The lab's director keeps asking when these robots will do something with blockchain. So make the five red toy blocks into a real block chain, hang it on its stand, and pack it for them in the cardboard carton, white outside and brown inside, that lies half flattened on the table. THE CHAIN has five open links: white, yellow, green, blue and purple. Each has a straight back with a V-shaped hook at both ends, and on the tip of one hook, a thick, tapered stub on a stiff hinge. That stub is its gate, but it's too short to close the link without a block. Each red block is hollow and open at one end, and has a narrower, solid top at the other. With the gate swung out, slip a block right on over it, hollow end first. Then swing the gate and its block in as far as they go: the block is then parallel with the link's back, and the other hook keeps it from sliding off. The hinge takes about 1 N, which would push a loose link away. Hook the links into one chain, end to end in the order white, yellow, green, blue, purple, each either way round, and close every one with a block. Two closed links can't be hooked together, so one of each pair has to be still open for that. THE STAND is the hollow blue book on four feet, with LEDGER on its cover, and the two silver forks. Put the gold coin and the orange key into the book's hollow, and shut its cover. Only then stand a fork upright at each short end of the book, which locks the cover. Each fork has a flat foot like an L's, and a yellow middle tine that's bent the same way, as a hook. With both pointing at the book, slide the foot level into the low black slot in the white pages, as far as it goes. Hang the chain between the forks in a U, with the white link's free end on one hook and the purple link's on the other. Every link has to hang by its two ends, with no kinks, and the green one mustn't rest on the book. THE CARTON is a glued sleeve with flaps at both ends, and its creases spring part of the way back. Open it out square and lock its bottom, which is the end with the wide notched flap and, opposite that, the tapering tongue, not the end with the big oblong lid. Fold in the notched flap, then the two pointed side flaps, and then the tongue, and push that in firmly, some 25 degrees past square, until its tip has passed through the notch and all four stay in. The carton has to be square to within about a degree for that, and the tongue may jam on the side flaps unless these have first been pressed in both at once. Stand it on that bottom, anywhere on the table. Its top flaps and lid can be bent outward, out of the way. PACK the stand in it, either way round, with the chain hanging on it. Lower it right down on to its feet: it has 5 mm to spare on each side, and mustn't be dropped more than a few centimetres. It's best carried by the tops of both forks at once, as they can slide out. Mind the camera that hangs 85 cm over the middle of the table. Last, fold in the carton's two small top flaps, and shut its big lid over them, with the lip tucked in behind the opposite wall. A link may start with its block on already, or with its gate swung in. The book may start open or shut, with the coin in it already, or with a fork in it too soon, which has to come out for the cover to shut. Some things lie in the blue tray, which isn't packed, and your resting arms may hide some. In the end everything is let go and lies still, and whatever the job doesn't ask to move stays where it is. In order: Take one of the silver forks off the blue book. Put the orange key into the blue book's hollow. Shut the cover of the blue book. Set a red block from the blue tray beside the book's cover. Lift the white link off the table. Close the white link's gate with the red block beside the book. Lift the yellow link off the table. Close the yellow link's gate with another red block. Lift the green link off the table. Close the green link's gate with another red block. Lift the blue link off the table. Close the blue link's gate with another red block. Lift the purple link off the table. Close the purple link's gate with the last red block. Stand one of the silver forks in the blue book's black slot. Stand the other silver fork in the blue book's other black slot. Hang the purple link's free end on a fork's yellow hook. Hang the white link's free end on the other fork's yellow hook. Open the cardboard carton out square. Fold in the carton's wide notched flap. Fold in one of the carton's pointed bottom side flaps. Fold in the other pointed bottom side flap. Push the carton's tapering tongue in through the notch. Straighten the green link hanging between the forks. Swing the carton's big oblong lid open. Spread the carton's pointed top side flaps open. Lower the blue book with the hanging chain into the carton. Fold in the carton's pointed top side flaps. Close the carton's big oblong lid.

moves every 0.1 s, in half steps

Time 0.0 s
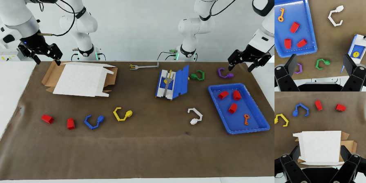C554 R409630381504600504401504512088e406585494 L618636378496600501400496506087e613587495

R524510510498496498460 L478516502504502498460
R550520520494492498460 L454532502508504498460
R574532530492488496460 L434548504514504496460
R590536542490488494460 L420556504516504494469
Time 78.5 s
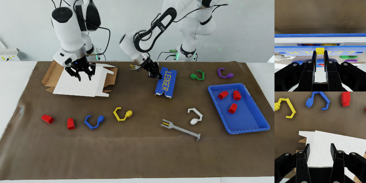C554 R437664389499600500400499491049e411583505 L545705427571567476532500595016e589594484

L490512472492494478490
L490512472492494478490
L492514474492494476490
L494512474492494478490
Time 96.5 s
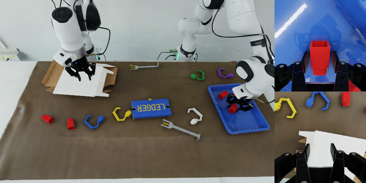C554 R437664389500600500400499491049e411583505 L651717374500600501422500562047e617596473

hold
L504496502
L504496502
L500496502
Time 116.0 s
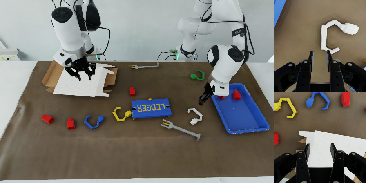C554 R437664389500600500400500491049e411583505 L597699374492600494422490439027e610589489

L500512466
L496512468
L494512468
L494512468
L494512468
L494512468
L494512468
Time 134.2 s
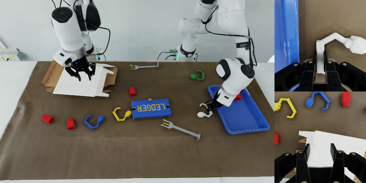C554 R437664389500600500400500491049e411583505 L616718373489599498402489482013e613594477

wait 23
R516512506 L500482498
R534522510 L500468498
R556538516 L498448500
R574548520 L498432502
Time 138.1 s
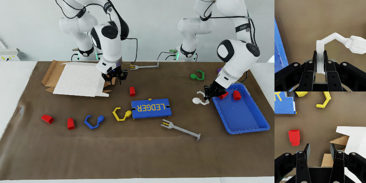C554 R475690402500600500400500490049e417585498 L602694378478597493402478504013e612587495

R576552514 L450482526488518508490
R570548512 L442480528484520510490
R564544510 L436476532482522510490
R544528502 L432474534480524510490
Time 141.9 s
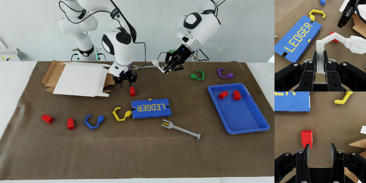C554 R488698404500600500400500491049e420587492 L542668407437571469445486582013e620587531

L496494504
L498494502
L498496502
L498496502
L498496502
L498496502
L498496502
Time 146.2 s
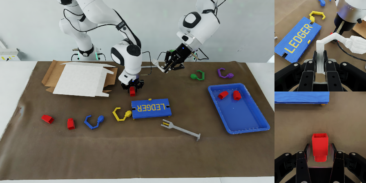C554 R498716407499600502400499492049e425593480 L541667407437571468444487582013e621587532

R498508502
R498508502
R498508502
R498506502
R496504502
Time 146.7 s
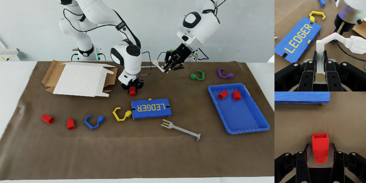C554 R498717407499600501400499492049e425593480 L541667407437571468444487582013e621587532

hold
hold
hold
hold
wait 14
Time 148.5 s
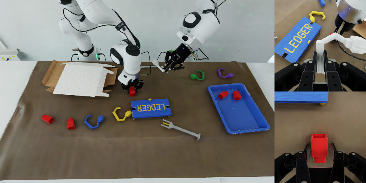C554 R497717407499600500400500492049e425593480 L541667407437571468444487582013e621587532

R502500502500500500460
R502500502500500500460
R502500502500500498460
R502500502500500498469
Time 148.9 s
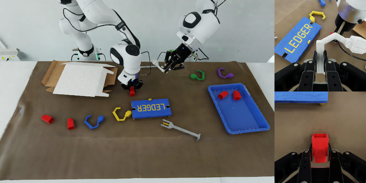C554 R497717407500600500400500492032e425593480 L541667407437571468444487582013e621587532

R502500502500500500469
R502500502500500500469
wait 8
R500486500 L490500500
R500472500 L480502498
R498442500 L462502496
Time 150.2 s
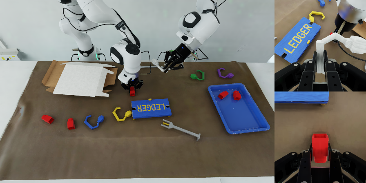C554 R498716407500600499400500492032e425592482 L540667408437571468444487582013e621587532

R494418504502500498490 L446502492
R494428504 L452504492
R488422512508498494490 L448506490
R482420518510494490490 L448506488
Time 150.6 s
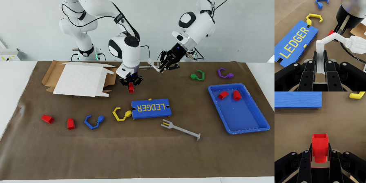C554 R495705407499600497400499492032e422589488 L534667407437571468445487582013e620586529

R478426520512492488490 L452506490
R464426524512490484490 L456506490
R452430532514488480490 L464506492
R446434536514488478490 L468504492
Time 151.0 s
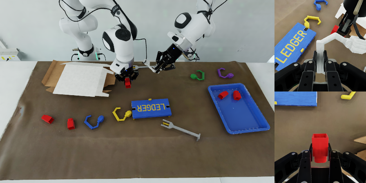C554 R490695408505600502401505489032e419586496 L529668407437571468445487582013e617585526

R438434538512488476490 L478502492
R434432540512488476490 L484502494
R434432542512486474490 L490502496
R440428544512484472490 L492504496
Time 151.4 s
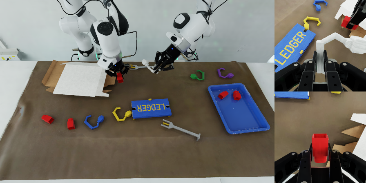C554 R478686412513599507402514485032e415584507 L527667406437571469445487582013e617585525

R446424546512484468490 L492504498
R460430542510486470490 L492504498
R486424548510484468490 L492504498
R512418552510484464490 L492504498
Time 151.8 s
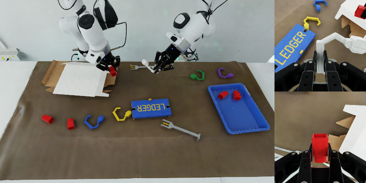C554 R470677417523597513405525480032e411583516 L527667406437571468445487582013e617585525

R524430546508484468490 L492504498
R542428544508484468490 L492504498
R558426546508484468490 L496502496
R570424548508484466490 L500500496
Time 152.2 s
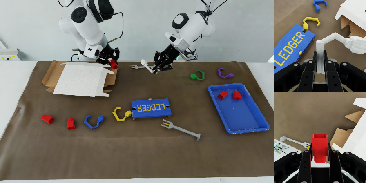C554 R473669423532593517409535477032e410583522 L526668406437571468444487582013e616585524

R580418548508484464490 L502500496
R586414546508484464490 L504498496
R584414542506484464490 L504498498
R594424538508482462490 L504498498
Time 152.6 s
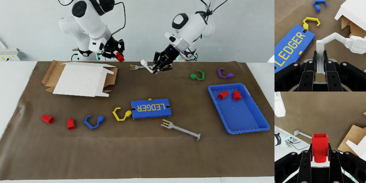C554 R481662429540589520414544475032e409584525 L526668406437571468444487582013e616585524

R602434534508480458490 L504500498
R586448524508482464490 L504500498
R582472512506484466490 L504500498
R580490500506486468490 L504498498
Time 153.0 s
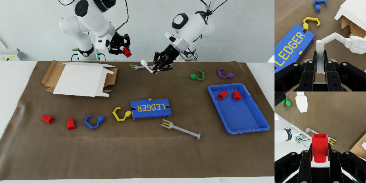C554 R492657434550583525422555471032e408583525 L526668406437571468444487582013e616585524

R582502492506486468490 L504498498
R574508488506488470490 L504498498
R568510486506488474490 L504500498
R560506486506490476490 L504500498
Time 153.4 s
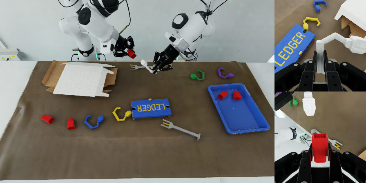C554 R498660434555579528427561469032e409583520 L526668406437571468444487582013e616585524

R556500486504492478490 L504500498
R554496486504492478490 L504500498
R552492488502494478490 L504500498
R552492488502494480490 L504500498
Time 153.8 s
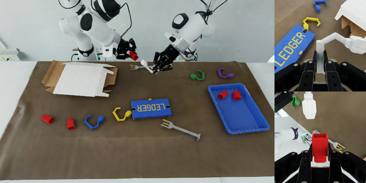C554 R501662433557577530430564469032e410583517 L526668406437571468444487582013e616585524

R550492488502494480490 L504500498
R548492488502494480490
R544490488502494482490
R540488490502494484490
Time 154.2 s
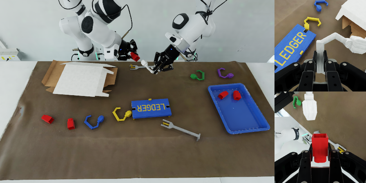C554 R502664433558576530431565468032e410583516 L526668406437571468444487582013e616585524

R538484490502494484490
R538482490502494484490
R538482490502496484490
R538482490502496484490
R538482490502496484490
R536482490502496484490
R536482490502496484490
R536482490502496484490
R536482490502496486490
R536482490502496486490
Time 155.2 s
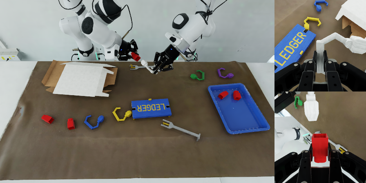C554 R503663433559575531432567468032e411583515 L526668406437571468444487582013e616585524

R530486490502496488490
R528486490502496488490
R526486488500496488490
R524484488500496490490
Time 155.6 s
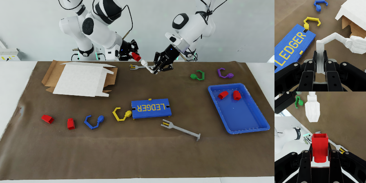C554 R504664433560574531433567468032e411583515 L526668406437571468444487582013e616585524

R524484490500496490490
R524484490502496490490
R524486490502498490490
R524486490502498490490
R524486490502498490490
R524484490502498490490
R524484490502498490490
R520488492502496492490
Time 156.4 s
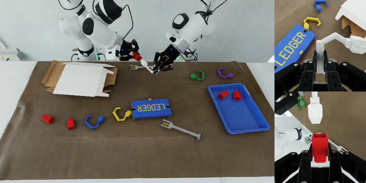C554 R505663432561573531434568468032e411583514 L526668406437571468444487582013e616585524

R516490492502496492490
R514490494502498494490
R514490494502498494490
R514488494500498494490
R514488494500498494490
R512490494500498494490
R512490494502498494490
R512490494502498494490
R512490494502498494490
R520492488
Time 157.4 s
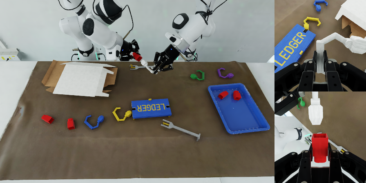C554 R506663432561573531434568468032e411583513 L526668406437571468444487582013e616585524

R526494482
R526496482500498496490
R524498480
R522498480
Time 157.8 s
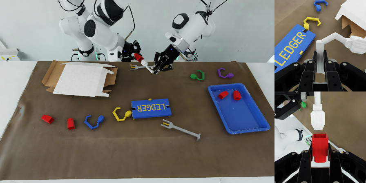C554 R508663430561573531435569468032e412583511 L526668406437571468444487582013e616585524

R520496480
R520496480
R518496478
R516496482
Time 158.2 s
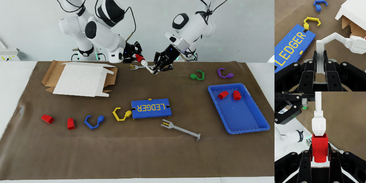C554 R510663428562572531436569468032e413583509 L526668406437571468444487582013e616585524

R514496486
R510496490
R508496494
R506496496
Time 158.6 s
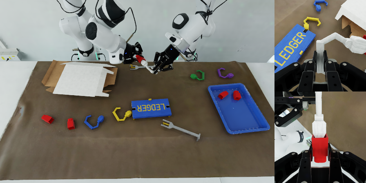C554 R510663427562572532436570468032e413583507 L526668406437571468444487582013e616585524

R506498496
R506498496
R504500496
hold
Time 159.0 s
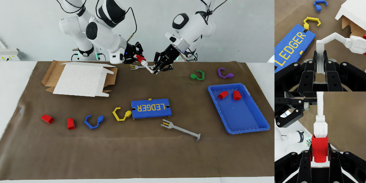C554 R511662427562572532436570467032e413583507 L526668406437571468444487582013e616585524

hold
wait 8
R498502498
R500502494
R502502490
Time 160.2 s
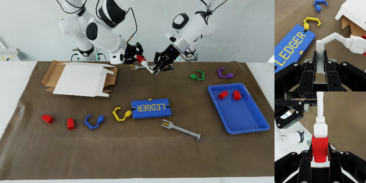C554 R511662426562572532436570468032e413584506 L526668406437571468444487582013e616585524

R504502486
R506502482
R508502478
R510502474
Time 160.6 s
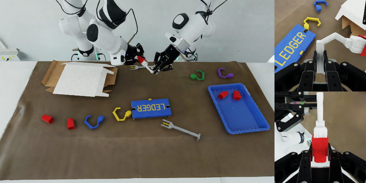C554 R512662424563571532436570468032e414584504 L526668406437571468444487582013e616585524

R510502474
R510502476
R508502480
R506502480
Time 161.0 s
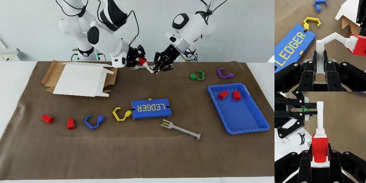C554 R514663421563571532437571468032e415584501 L526668406437571468444487582013e616585524

R506500480
R506500482
R502500486
R500502488 L496500504
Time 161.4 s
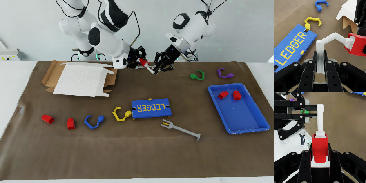C554 R515662420563571532437571467032e416585499 L527668405437571468444487582013e616585524

R498502490 L494500506
R498500490 L494500506
R498500490 L494500506
R498500490 L494500506
R498500490 L494500506
R498500490 L494500506
R498500490 L494500506
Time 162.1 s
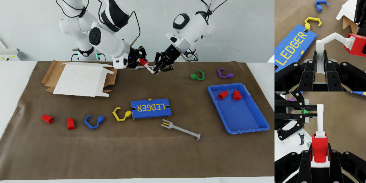C554 R515663420562571532437570467032e416585499 L527668405437571468444487582013e616585524

R498500490 L494500506
R498500492 L494500506
R498502494496506500490 L494502510506494502490
R498502494492512498490 L496504514510488504490
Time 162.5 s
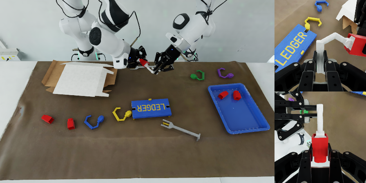C554 R515663419562572533436570467032e416585499 L527668405437571468443487581013e616585524

R500504496484518494490 L496508520518480510490
R500506500480526490490 L496510526524472512490
R500506504474532486490 L492512534530468516490
R498504508472534484490 L488510540532466518490
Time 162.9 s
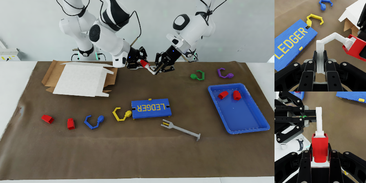C554 R517664418566572522435569468032e415584503 L528670405437571468435475572013e615585524

R498502512470534482490 L486508544532464518490
R498500514470532482490 L486506546532464518490
R500498514472532482490 L486504550532462518490
R500498514472532482490 L486502550532462520490
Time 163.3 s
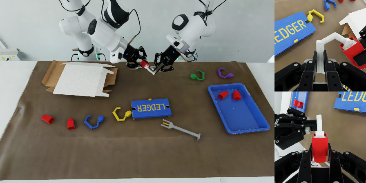C554 R517665417572569502435569469032e413583512 L528671408437571468426459554013e615585526

R500496514472530484490 L486500550532462520490
R500496514474528484490 L484500548530466518490
R496496516480522488490 L484498542522474514490
R494496514480520488490 L484498542522476512490
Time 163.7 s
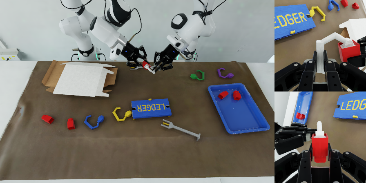C554 R519666417576563485436570469032e411583517 L527672411437570467423447536013e615586528

R496496512480522488490 L482498540522474514490
R494494512482518490490 L484496536518478512490
R494496514484516492490 L484498538518480510490
R492494514484516492490 L484496538518480510490
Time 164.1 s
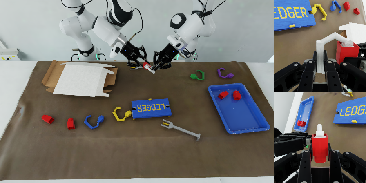C554 R519666416577559474436571470032e411583518 L526672413437570467422441522013e615586530

R492494514488512494490 L484494534514484508490
R490494514492506496490 L484492532508490506490
R490492514494504498490 L484492530506494506490
R488492512494504498490 L484490528506494506490
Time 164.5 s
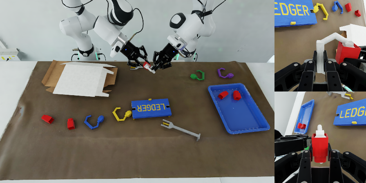C554 R520666417577557471436571470032e411583519 L526673414438571467422440518013e615586531

R488492512494504498490 L484490526504496506490
R488492512494502498490 L484490526504496506490
R488492512494502498490 L484490526504496506490
R488492512494502498490 L484490526504496506490
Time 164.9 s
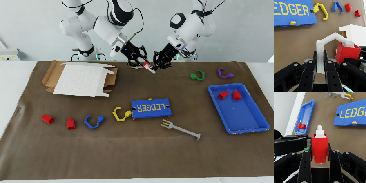C554 R520666417577557471436571470032e411583519 L526673414437571467422440518013e615586531

R488492512496502498525 L484490526504496504490
R488492512496502498525 L484490526504496504490
R488492512496502498525 L484490526504496504490
R488494512496502498517 L488488522504496504490
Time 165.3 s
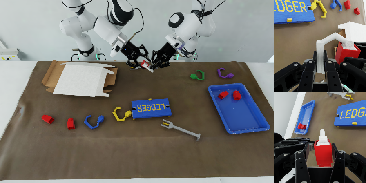C554 R520666416577557470436570470054e411583519 L524673416437571468423439519013e615586531

R488496514 L502488510502492506490
R490494516 L504492508504492504490
R490494516 L504492508504492504490
R490494516 L504492508502492504490
R490496516 L504492508502494504490
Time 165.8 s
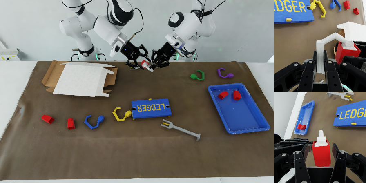C554 R520666416577557470436570470056e411583519 L524672416437571468423439518013e615586531

R490496516 L504492508502494504490
R490496516 L504494508502494504490
R490496516 L504494508502494504490
R490498516 L504496508504494504490
R490498516 L504496508504494504490
R480490522 L504496508504494504490
R468482526 L504496506504494504490
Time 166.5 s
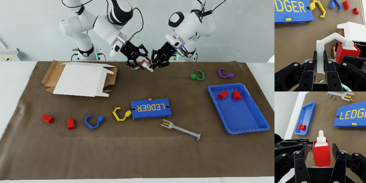C554 R519665416577556469436571469056e411583520 L524672417437570468423439518013e615586532

R446470530 L506496506502492504490
R426464534500500502500 L506494504502492504490
R406476520502498512472 L508494504502492502490
R392492504506496520472 L510494502500492502490
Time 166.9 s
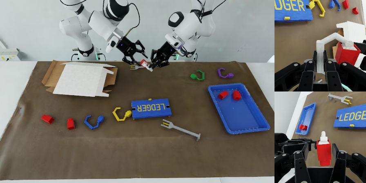C554 R513660418576557469435569467047e407584526 L523672417436570469423438518013e615586532

R398520480508494526473 L510494500500494502490
R408544460510492530490 L512496500500494502490
R424556452510492530500 L512496500500494502490
R436564442512492532500 L512496500500494502490
